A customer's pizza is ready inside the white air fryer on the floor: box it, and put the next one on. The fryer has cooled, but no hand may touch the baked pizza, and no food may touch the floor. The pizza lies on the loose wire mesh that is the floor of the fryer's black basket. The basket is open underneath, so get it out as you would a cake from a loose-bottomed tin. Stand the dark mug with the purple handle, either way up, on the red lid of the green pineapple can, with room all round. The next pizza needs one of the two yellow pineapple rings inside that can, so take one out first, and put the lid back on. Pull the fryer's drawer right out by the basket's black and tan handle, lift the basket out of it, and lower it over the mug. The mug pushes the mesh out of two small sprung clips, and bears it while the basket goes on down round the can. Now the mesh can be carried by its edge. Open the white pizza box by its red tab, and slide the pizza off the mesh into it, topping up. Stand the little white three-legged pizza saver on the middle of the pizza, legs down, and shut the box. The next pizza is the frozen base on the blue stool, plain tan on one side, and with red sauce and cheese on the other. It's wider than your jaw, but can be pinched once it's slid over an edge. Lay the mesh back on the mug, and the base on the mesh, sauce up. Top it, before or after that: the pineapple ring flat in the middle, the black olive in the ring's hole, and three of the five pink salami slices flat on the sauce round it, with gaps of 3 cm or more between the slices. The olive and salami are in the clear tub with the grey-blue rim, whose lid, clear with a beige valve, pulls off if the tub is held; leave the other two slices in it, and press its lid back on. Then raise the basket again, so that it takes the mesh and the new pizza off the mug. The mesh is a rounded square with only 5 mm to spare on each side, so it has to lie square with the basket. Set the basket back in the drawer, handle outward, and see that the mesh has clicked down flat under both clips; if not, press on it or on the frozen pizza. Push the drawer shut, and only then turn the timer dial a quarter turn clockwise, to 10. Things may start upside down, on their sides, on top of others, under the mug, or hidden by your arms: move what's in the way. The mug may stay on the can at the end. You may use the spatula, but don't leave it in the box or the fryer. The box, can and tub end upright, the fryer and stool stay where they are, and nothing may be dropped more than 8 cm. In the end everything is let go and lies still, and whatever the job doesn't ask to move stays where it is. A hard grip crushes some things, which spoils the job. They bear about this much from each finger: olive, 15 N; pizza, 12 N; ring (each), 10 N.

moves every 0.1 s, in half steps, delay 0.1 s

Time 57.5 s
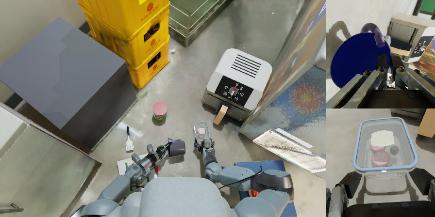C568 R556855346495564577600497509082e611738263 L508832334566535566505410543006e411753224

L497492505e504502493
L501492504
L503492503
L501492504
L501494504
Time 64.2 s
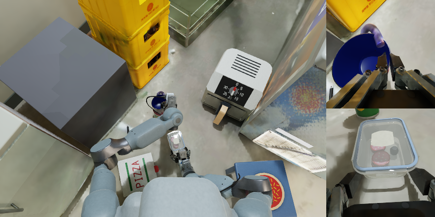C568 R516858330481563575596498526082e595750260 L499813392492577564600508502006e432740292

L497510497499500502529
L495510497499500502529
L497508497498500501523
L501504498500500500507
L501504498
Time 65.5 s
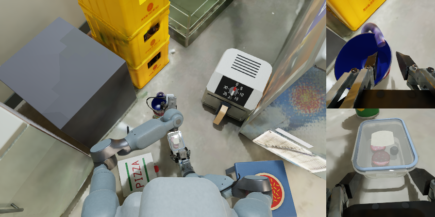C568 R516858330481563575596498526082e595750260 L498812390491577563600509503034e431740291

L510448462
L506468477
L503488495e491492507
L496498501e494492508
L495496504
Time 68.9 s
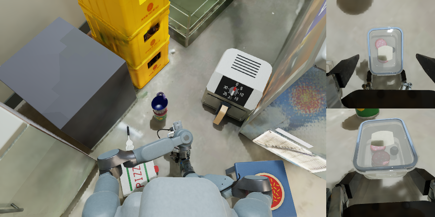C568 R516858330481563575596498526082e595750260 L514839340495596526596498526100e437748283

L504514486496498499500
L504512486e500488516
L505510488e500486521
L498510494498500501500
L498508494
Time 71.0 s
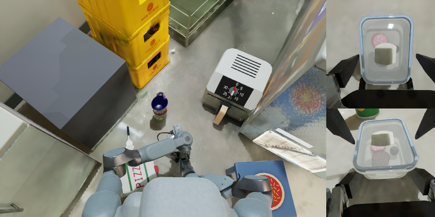C568 R516858330481563575596497526082e595750260 L515853339495597523596498529096e441748285

L497498505500500500460
L497498505500500500460
L499498502500500500460
L499492502
L499488502
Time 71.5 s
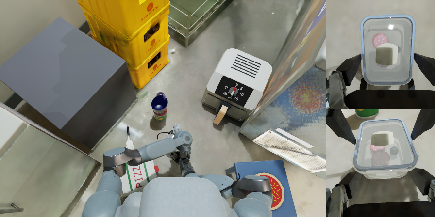C568 R516858331481563575596497526082e595750260 L514853339495597522596498528091e441747285

L501484504
R502504499 L503480503
R506504498 L505470505
R506504498 L505462505
R504504499 L504460507e487482520
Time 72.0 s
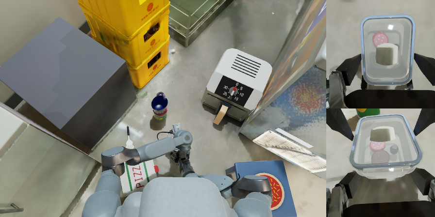C568 R516858331481563575596498526082e595750260 L514849338495597522596499528091e440746286

L502462506e486480523
L499478502
L500492500
L497500497
hold
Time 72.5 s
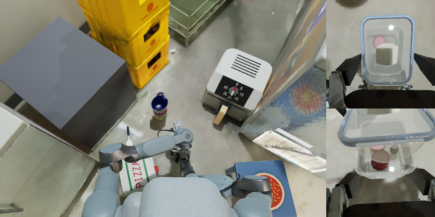C568 R516859330481563575596497526082e595750260 L515843340495597523596498528091e438744289

hold
hold
hold
R500500500500498500520 L483496505512490497490
R500500500500498500520 L467492509521480492490
R502500499499500498517 L463494500520478490490
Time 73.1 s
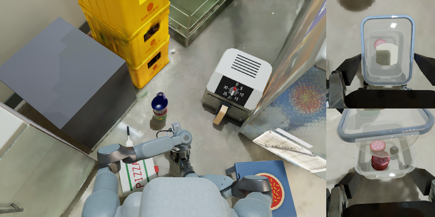C568 R516859330481563575596498527090e596750259 L511842341495596528594495534091e435744287

R502500499499500498506 L471490500521478488490
R506484477 L471488502521478488490
R513470457 L467490501520478490490
R512466447494502500460 L466492499520478490490
R506464448492502500460 L462494492518478489490
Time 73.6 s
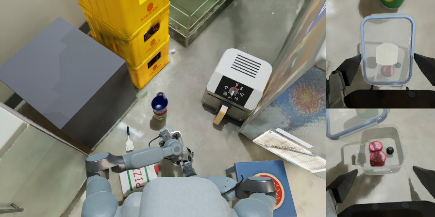C568 R519855326482563575596496526096e600748259 L501840343495589546584478550091e423747278

R500456469484506500460 L457496481511478488490
R500456479474508497471 L456496475509480489490
R488448508474510497483 L455500465504482491490
R486456518474512497492e504492513 L453506451498484492490e465514429
R486466518481508499500e498498509 L466502462496488495490e479516431
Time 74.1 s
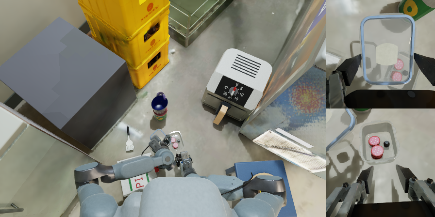C568 R520846320490578562598497520044e606744260 L489839338493585553571467563091e413748267

R486478525483508499500 L466506453492488494490
R487490529479508498500 L462504455493488491490
R485486535483508499500 L458506454494488493490e472500437
R495490526491506496500 L477502471495494495490e491508446
R495498520491504496500 L482502474495494495490
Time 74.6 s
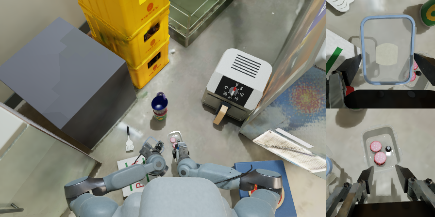C568 R517842326495588548599499513043e603744265 L479841326492588547562467571091e406749253

R495502518489504497500 L479502477497492497490
R497498526491504498500 L481504476497494497490
R497498519491504498500 L486502481497496497490e499506459
R500500515493502498500 L486500487e504508455
R497500513496502499500 L492502486498496499490
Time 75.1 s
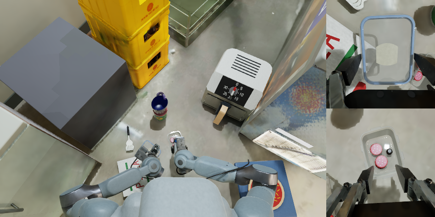C568 R515842329498592540600498510043e599745269 L474842321492590544558468575091e403749245

R499500511495502497500 L493500490498496499490
R499500511495502497500 L492500492
R497498511 L488500489498496499490e502504470
R500500508496502499500 L491500490e505506465
L498500494
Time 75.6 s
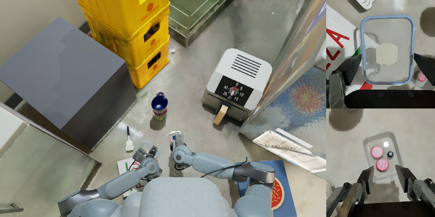C568 R514842332499593536600498508043e596745271 L471842318492591542556470577091e403750239

R502498506
L503500503
L503500503
hold
hold
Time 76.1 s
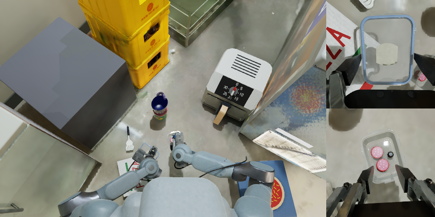C568 R514842332499594535600498508043e596744272 L471842317492591541555469578091e404750237

hold
R500508500500486500500
R499516498500470500500
R508522498501466498500
R508522498501466498500
R505520495499466498500
R508520498499468498500
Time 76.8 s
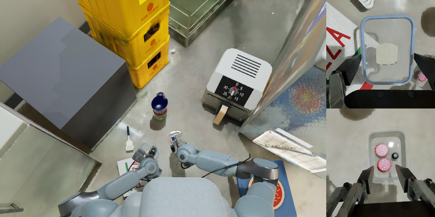C568 R514846332490593534594498534043e600740275 L471842317492591541555469578091e404750237

R506520498500470500500
R506522498500472500500
R506522500499480498500e500476531
R505522503499486498500e495478533
R498520507500492500500
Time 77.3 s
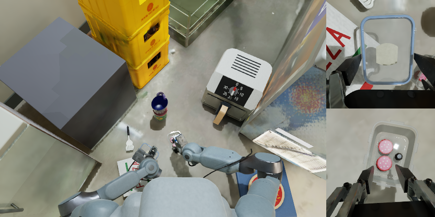C568 R514851332482594531583498555043e602735280 L471842317492591541555469578091e404750237

R497522505
R497522505
R497522505
R500516500e491498511
R501508496e494494510
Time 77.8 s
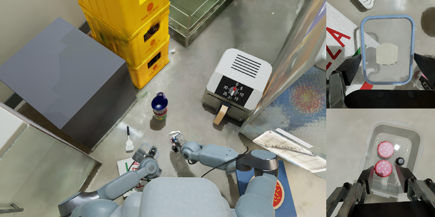C568 R513855334482594530582498557043e599735283 L471842317492591541555469578091e404750237

R500502500500498500495
R500500500500498500495
R499500498500500500494
R499500496500500500494
R499500496500500500494
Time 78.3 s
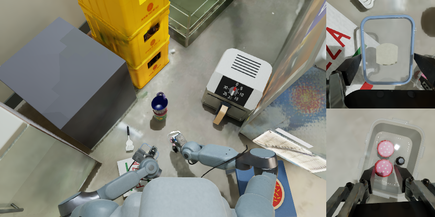C568 R513856334482594530582498557037e598735284 L471842317492591541555469578091e404750237

R499502498500500500494
R499502498500500500494
R499500498500500500495
R499500498500500500495
R499502498500500500507
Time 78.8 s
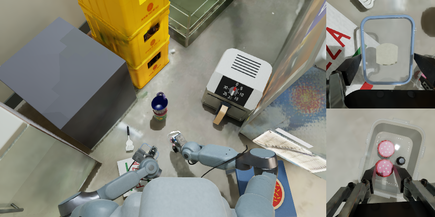C568 R513856334482594530582498557034e598734284 L471842317492591541555469578091e404750237

hold
R502488499
R502476499
R499454502
R496438507
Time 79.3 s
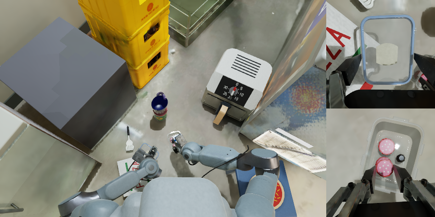C568 R514853333482594530582498557034e600733284 L471842317492591541555469578091e404750237

R494430508
R496426507e524462518
R493452506e513470517
R494480508
hold
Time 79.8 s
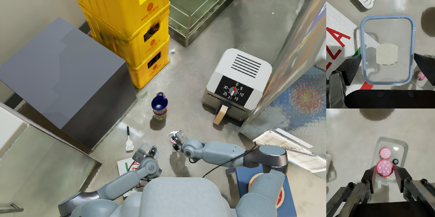C568 R513840333482594530582498557034e605727286 L471842317492591541555469578091e404750237

R499496504
R499496504
R499496504
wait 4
R535470490
R567442481
R581430479500504500500
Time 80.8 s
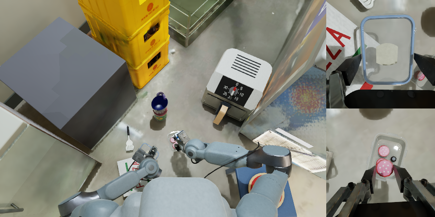C568 R518836332482594530582498557034e609724284 L471842317492591541555469578091e404750237

R572426476
R572426474500502500500e569426466
R574426475e564422461
R572426476502502501500
R576430474
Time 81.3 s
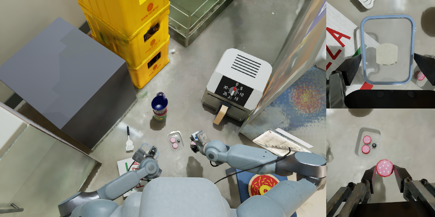C568 R539818327483594531584497554034e628706273 L471842317492591541555469578091e404750237

R573430471498502501500
R576428474
R574430475501502502500
R576434474
R574440467500504500500
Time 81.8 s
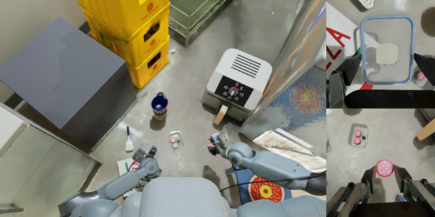C568 R560800320483594531585498552034e641688252 L471842317492591541555469578091e404750237

R574444467
R564456463
R559466465502502499500
R547474468
R544480465500504500500
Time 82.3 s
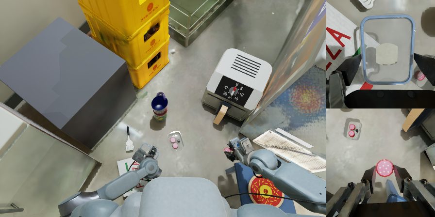C568 R578789311484594532586497550034e643673228 L471842317492591541555469578091e404750237

R549482461
R547486460
R545492454498504501500
R546496450
R547500447e479444462
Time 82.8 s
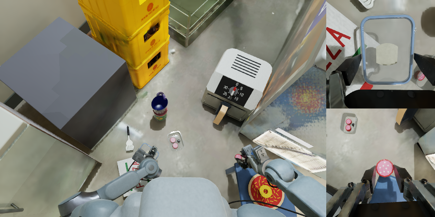C568 R590784302485593533588497548034e640663212 L471842317492591541555469578091e404750237

R544506444498504499500e478440473
R550510440
R547510437
R530508460
R530508460498504501500
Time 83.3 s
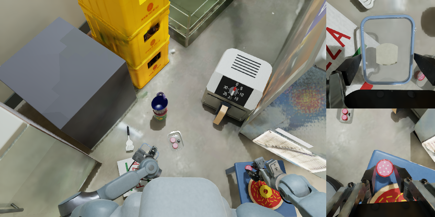C568 R600785289486594532588497547034e634651204 L471842317492591541555469578091e404750237

R538508450
R552512435
R532508460
R529518463498504499500e496482507
R533528455e499484513
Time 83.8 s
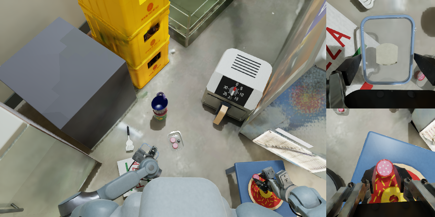C568 R608786279486593533589498545034e631645200 L471842317492591541555469578091e404750237

R528540461
R514544482
R501534496
R503526495
R503514497
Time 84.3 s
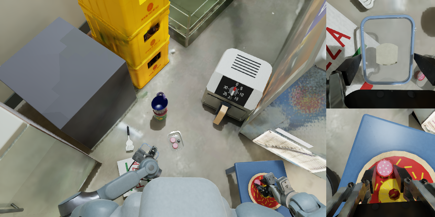C568 R612795274486594532589498545034e633646204 L471842317492591541555469578091e404750237

R501504498
R504500499500500500514
R504502499500500500508
R502502499500500500505
R502500499
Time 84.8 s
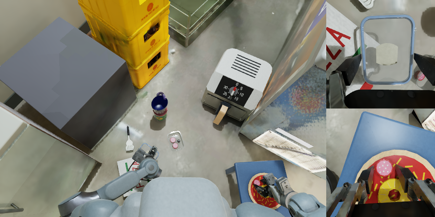C568 R612796273486594532590498545043e633647205 L471842317492591541555469578091e404750237

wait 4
R500480500
R500460500
R498452501
R496452501
R496472499
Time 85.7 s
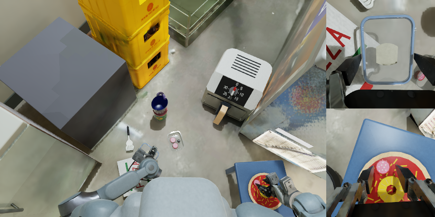C568 R613788274486594532590498545043e630643201 L471842317492591541555469578091e404750237

R496492499e497488505
R497502497e501492510
R497502497
hold
hold
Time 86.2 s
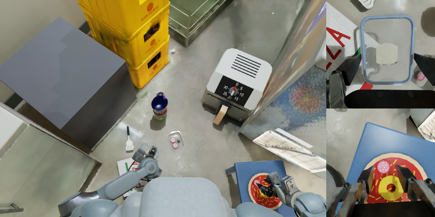C568 R612786274486594532589498545043e629640200 L471842317492591541555469578091e404750237

R479498522500498500500
R461496546500494500500
R449492562502492501500
R466494543
R466494543502494499500
R460494551500492500500
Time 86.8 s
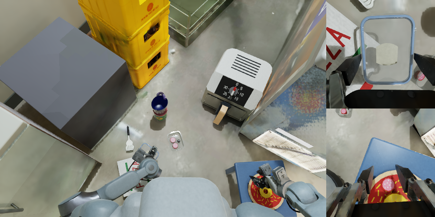C568 R604785283485594532588498548043e632645204 L471842317492591541555469578091e404750237

R449490562502492501500
R468494542
R466496541502494499500
R458498549500492500500e523532545
R447496561502492501500e524540556
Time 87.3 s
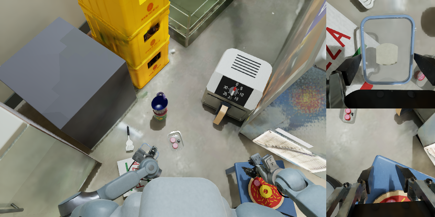C568 R595785295484594531585497552043e637654210 L471842317492591541555469578091e404750237

R470500535
R467506532500494500500
R458512541498494501500
R448510550501492502500
R453516547502492499500
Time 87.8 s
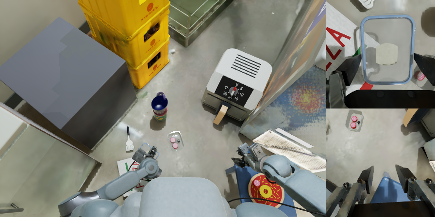C568 R583786306481594529582498557043e642664222 L471842317492591541555469578091e404750237

R450524543502494499500
R449524541502494499500
R448528537500494500500
R448532536500494500500
R449534533500494500500
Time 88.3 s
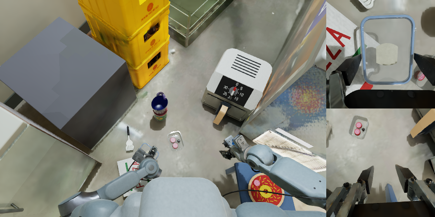C568 R570793316480594529578498562043e643680237 L471842317492591541555469578091e404750237

R452538530500494500500
R451544526500494500500
R450546522500494500500
R470530511
R472532510499496498500
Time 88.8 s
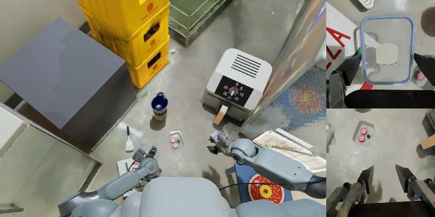C568 R557802323478593528575498566043e640694251 L471842317492591541555469578091e404750237

R461544515499496498500
R446550515498494501500
R472536510
R472536512499496498500e480512547
R461544517e471516560
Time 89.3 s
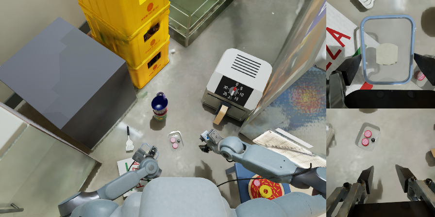C568 R547811326477594527572498569043e635703261 L471842317492591541555469578091e404750237

R450546522500494500500
R471532514
R471534514500496500500
R459544518500494500500e462514556
R449550517e453516567
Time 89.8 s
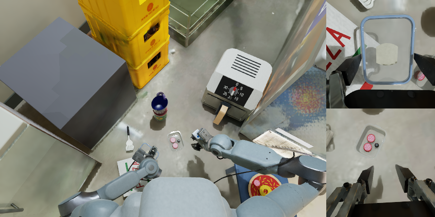C568 R536821330476593526569498573043e627709272 L471842317492591541555469578091e404750237

R474532518501496498500
R471534516
R460544520500496500500
R450548516500494500500e447516555
R472536512e459498547
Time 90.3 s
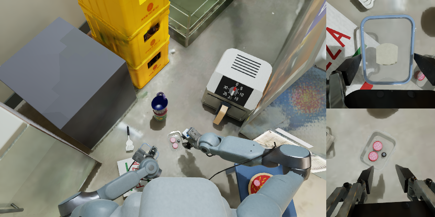C568 R524831334474593525566498575043e617714284 L471842317492591541555469578091e404750237

R480526516501496498500
R480526516
R477524513500498500500
R481522507e471498529
R487518506500498500500e473490530
